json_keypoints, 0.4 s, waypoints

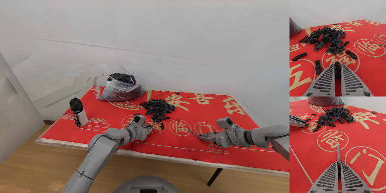R 340 -319 20, 56 41 -71, 59 -81 0, 6. L 413 -11 20, 69 -49 -54, -58 -81 0, 17. Base. Camera -118 24 605, 84 0 -55, 0 -100 1
{"right": {"points": [272.4, -368.6, 106.1, 332.5, -308.7, 20.3, 347.6, -329.3, 20.3]}, "left": {"points": [330.0, 47.4, 84.6, 401.9, -26.1, 19.9, 423.2, 3.9, 20.1]}, "base": [0.0, 0.0, 0.000]}

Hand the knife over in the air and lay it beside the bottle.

{"right": {"points": [272.0, -367.2, 105.5, 334.0, -309.2, 20.2, 345.9, -325.2, 20.3]}, "left": {"points": [329.9, 47.4, 84.5, 406.6, -19.4, 20.1, 418.2, -3.1, 20.1]}, "base": [-0.2, 0.0, 0.000]}
